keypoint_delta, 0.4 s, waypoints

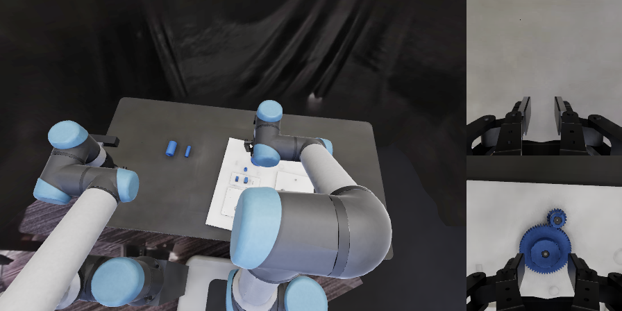R 122 895 441, 0 100 -3, 98 -1 -19, 43. L -396 812 309, 1 100 0, 100 -1 -10, 25. Camera 951, 2 90 44, 100 -2 0

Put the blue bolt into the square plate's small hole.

R621494464496501506504501500 L500500500496500500505500499
